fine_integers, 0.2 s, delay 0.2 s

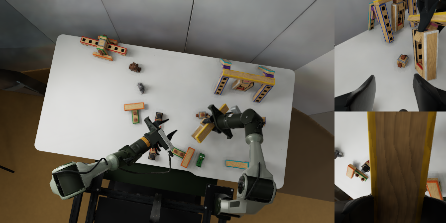R 318 -181 160, -10 56 -82, -64 -67 -38, 31. L 276 -27 176, 65 -60 -46, -68 -73 -1, 49. Camera 210 -23 1295, 11 2 -99, 18 -98 0
31819,-18091,16020,-24436,8481,3917,3121,27599,-2695,17637,22369,-8806,13673,4945

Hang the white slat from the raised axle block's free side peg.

31097,-23185,15141,-26957,6908,2131,0,27574,-7491,20229,21923,-9947,12819,4970
